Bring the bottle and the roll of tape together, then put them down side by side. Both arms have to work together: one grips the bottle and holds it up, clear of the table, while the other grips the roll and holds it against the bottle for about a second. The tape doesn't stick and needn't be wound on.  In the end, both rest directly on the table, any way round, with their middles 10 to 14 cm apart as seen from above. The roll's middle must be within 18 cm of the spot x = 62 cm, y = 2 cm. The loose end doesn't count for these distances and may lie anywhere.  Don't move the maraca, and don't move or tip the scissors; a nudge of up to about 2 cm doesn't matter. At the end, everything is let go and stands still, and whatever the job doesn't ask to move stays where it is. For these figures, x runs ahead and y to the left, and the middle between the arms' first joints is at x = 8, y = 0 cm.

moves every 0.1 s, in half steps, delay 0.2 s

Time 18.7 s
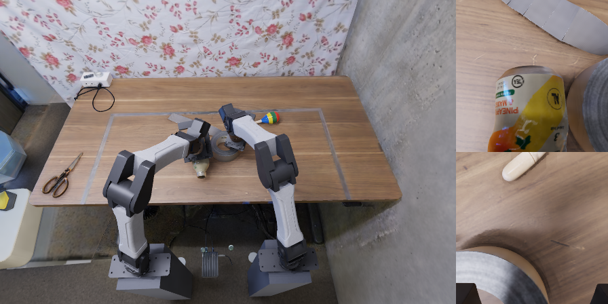C557 R510721398515592537592501461030 L472717386499585553598490518062

R514500500 L502498502
R514500500 L504498501
R514500500 L502498502
R512500501 L502498502
R512500501 L502498504
R506500497 L502498502
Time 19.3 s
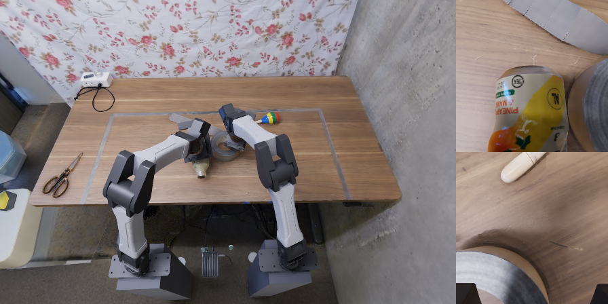C557 R511721399516591538592500461030 L472717386499585553598490518062

R500502496 L502498502
R495502495 L502498502
R495502495 L502498502
R495502495 L502498502
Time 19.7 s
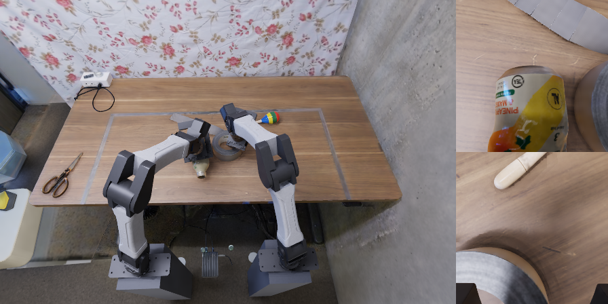C557 R513721399518591538592499460030 L472717386499585553598490518062

R495504495 L510504503
R497506494 L517510504
R497506494 L519516506
R497504494 L517518508
R497506494 L517508508
R497506494 L515502508
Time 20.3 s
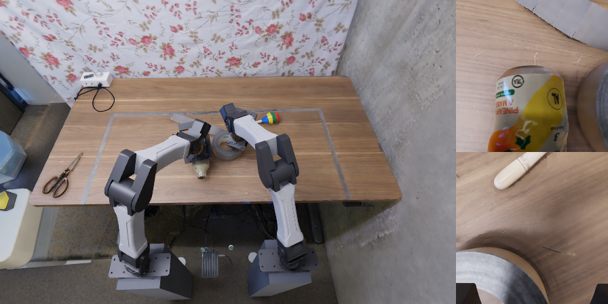C557 R513721399518591538592499460030 L473719386498586551598491518062

R497504494 L513500504
R498504496 L511500505
R497506494 L510500503
R498504496 L510500503
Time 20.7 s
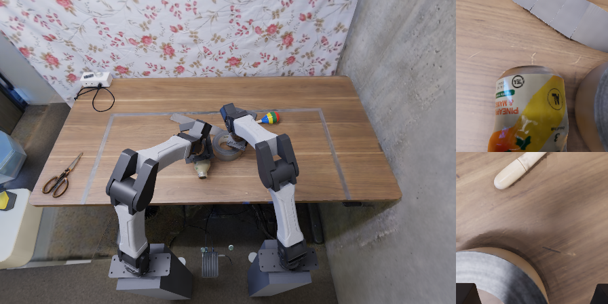C557 R513721399518591538592499460030 L474719387499585552598490518062

R498504496 L508500503
R498504496 L506500501
R498504496
R498504496
R498504496
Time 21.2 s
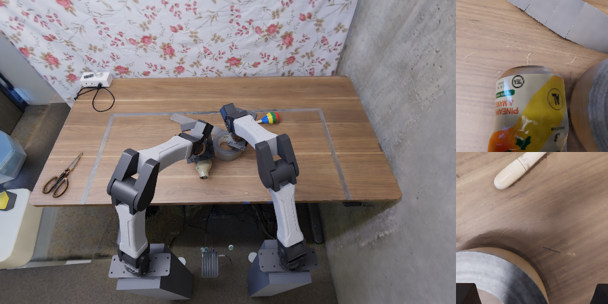C557 R513721399518591538592499460030 L475719387499585553598490518062

R498504496
R498504496
R498504496
R498504496
R498504496
R498504496
R498504496
R498504496
R498504496
R498504496
R498502496
R498502496
R498502496
R498504496
R498502496500500500528 L500500500500500500514
R498502498500500500528 L500500500500500500512
R500502498500500500527 L500500500500500500512
R497494506502502502508
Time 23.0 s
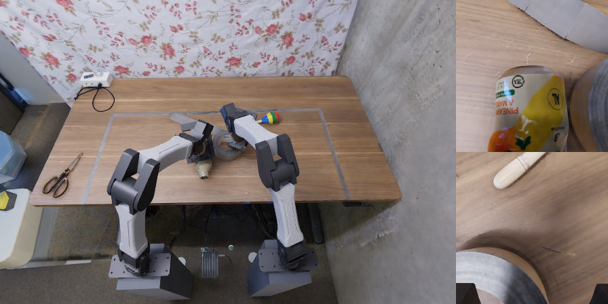C557 R513722398518591537592498461050 L475719387499585553598490518073

R495492511
R495492509504504503500
R495492511504504503500
R495472507 L498480500
R492452503 L496458500
R489414495 L493420493
R485378492506502503500 L487390477
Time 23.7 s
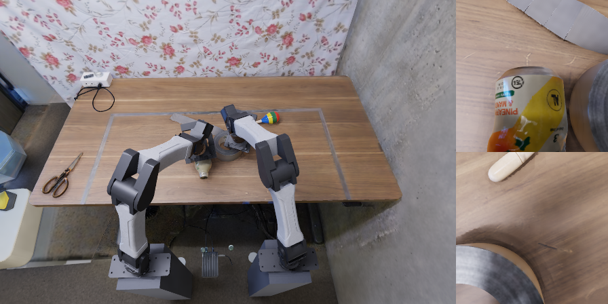C557 R514722397518592535592496462059 L475718388499584554598489518074

R481352480506502503500 L486372449
R478336468508502503500 L489360427
R481350462508502503500 L492380420
R487372461506504503500 L492406422494500503500
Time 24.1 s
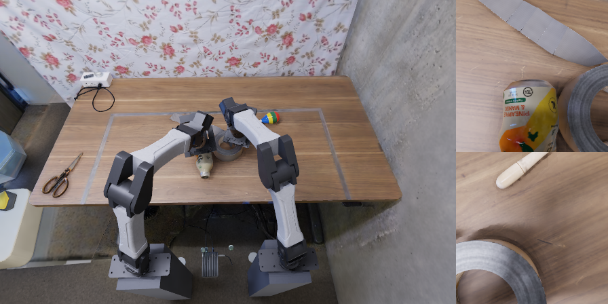C557 R512708396518592535592496462059 L476703387500584555598488518074

R498416470504506500500 L485450441493498505500
R503446479502506500500 L476478457491498505500
R506464485 L476488469493498505500
R503466492506504499500 L481486474494498503500
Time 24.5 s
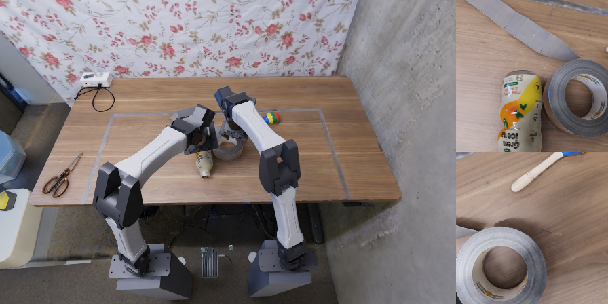C557 R510696393517592535592497462059 L478693380501583555598488516074

R500464498508504501500 L481486478
R498464500510504501500 L483484480
R498464502510502503500 L486484484
R499468504510502503500 L489486489
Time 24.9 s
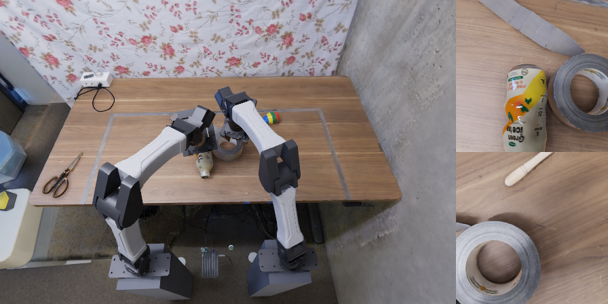C557 R510696391518592533592496461059 L477693379500585553598490517074

R499476504506502503500 L491494495
R501490506 L496502499
R500502502 L500506500
R502510498 L500506500
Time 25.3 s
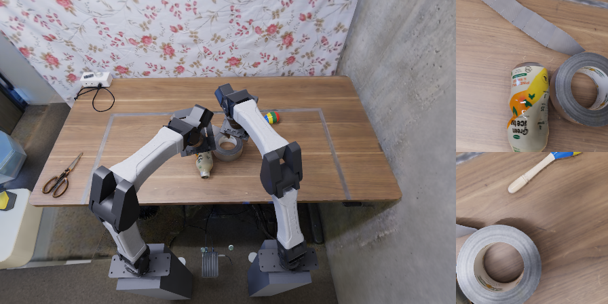C557 R510691392517591538592500460059 L476690377500584554598489517074

R502510498 L500506500
R502510498 L500506502
R502510500 L500506500
R502510500 L500506500
R502510500 L502506500
R500510500 L502506500
R500510500 L500506500
R500510500 L500504502
R500508500 L500504500
R500508500 L500504500
R500508500 L500506500
R500508500 L500504500
R500508500
R498506500
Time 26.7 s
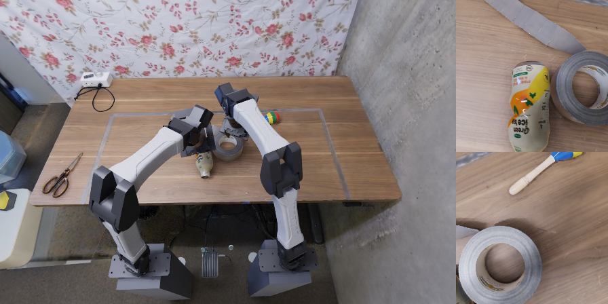C557 R510691392517591538592499460059 L475691377500585553598490517074

R500504500
hold
hold
hold
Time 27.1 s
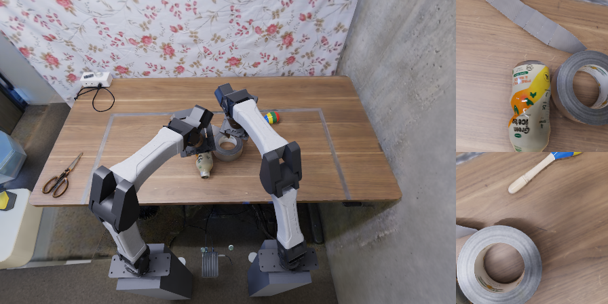C557 R510692392518591537592499460059 L475691377500585553598490517074

hold
hold
hold
hold
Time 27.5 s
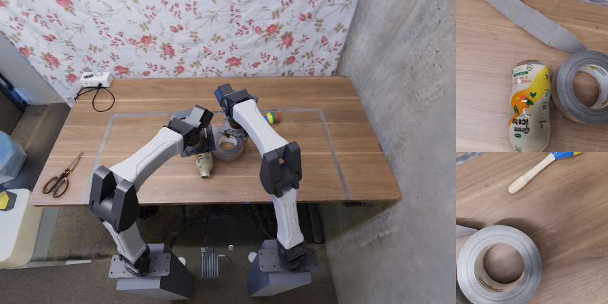C557 R510692392518591537592499460059 L475691377500585553598490517074

hold
hold
hold
hold
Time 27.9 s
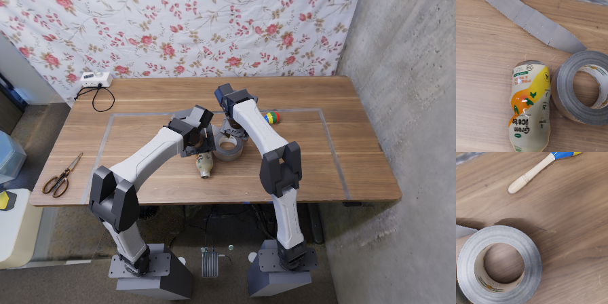C557 R510692392518591537592499460059 L475691377500585553598490517074

hold
hold
hold
hold
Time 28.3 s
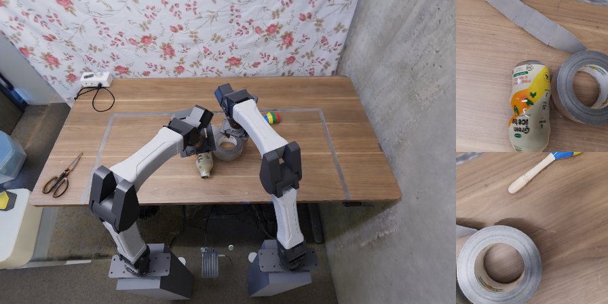C557 R510692392518591537592499460059 L475691377500585553598490517074

done
